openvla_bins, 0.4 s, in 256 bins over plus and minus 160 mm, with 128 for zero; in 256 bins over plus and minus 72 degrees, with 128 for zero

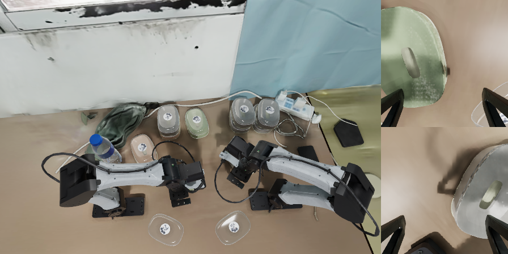R 194 179 926, -10 40 91, 56 -74 38, 97. L -38 242 899, 11 45 89, 19 86 -46, 97. Camera 973, -1 -46 -89

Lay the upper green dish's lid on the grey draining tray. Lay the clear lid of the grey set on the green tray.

111 196 95 128 100 83 255 110 183 100 129 148 155 255
